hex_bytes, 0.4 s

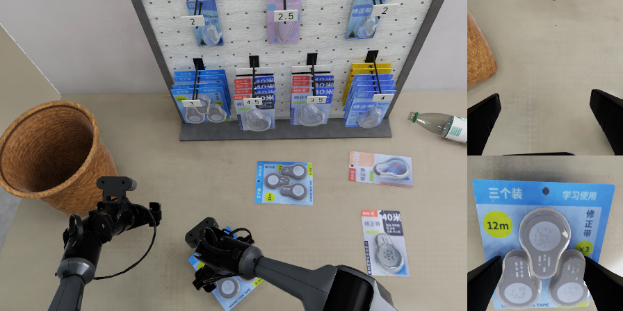R -110 874 175, 0 100 2, 78 -1 62, 90. L -322 783 304, 3 84 55, 100 0 -6, 99. Camera 927, -9 87 48, 99 11 0

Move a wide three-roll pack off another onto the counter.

8048188057F780080483C800800800800800800001
